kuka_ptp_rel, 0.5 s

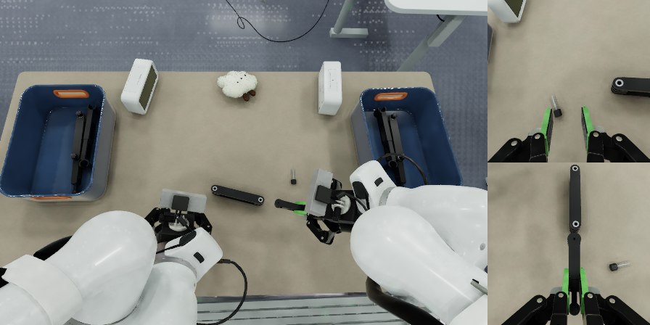R joints 16 -12 13 -152 67 153 -103, 413 -150 79, 21 55 -81, 96 -27 6, 14. L joints -26 -7 -16 -149 80 149 -100, 427 124 66, 71 10 -70, -7 -97 -21, 39. Camera 300 3 717, 33 -4 -94, -2 -100 3

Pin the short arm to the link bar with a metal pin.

R: PTP_REL {A1 0.96, A2 8.69, A3 -2.24, A4 3.06, A5 9.79, A6 -1.22, A7 -10.60}
R: GRIP(0.3)
L: PTP_REL {A1 0.65, A2 2.14, A3 -0.35, A4 -0.84, A5 3.35, A6 -3.34, A7 -22.71}
L: GRIP(39.8)
